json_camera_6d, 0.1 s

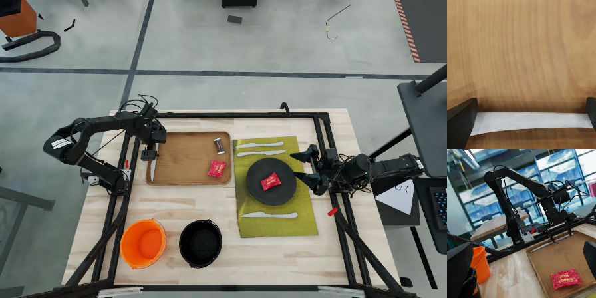R 241 52 728, -98 -20 -5, 10 -67 73, 80. L -307 -8 1014, 21 42 88, -1 90 -43, 79. Camera 919, -2 -44 -90
{"right": {"position": [0.241, 0.052, 0.728], "rotation": [0.174, -0.713, -0.679, 0.101, -0.673, 0.733], "gripper": 0.080}, "left": {"position": [-0.307, -0.008, 1.014], "rotation": [0.978, -0.080, -0.191, -0.009, 0.905, -0.426], "gripper": 0.079}}

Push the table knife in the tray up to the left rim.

{"right": {"position": [0.241, 0.052, 0.728], "rotation": [0.174, -0.713, -0.679, 0.101, -0.673, 0.733], "gripper": 0.080}, "left": {"position": [-0.312, -0.007, 1.014], "rotation": [0.980, -0.076, -0.183, -0.009, 0.905, -0.425], "gripper": 0.080}}
